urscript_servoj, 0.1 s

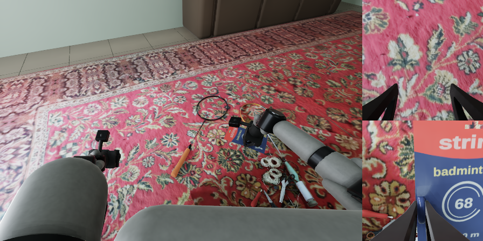R joints -16 30 -29 -91 -33 48 -66, 533 -197 163, 8 15 -98, 90 -45 1, 9. L joints 23 25 21 -114 8 49 -21, 467 377 148, 63 0 -77, -1 -100 0, 62. Torso joints 70. Base. Camera 62 55 795, 69 4 -72, 4 -100 -2
servoj([-0.2878, 0.5169, -0.5062, -1.5906, -0.5804, 0.8336, -1.1597]) # right
rq_move(229) # right
servoj([0.4014, 0.4329, 0.3586, -1.9869, 0.1475, 0.8548, -0.3697]) # left
rq_move(78) # left
set_torso([0.070])
set_base([0.000, 0.000, 0.0000])

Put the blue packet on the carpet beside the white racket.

servoj([-0.2300, 0.5298, -0.5210, -1.6412, -0.5799, 0.8561, -1.1125]) # right
rq_move(243) # right
rq_move(76) # left
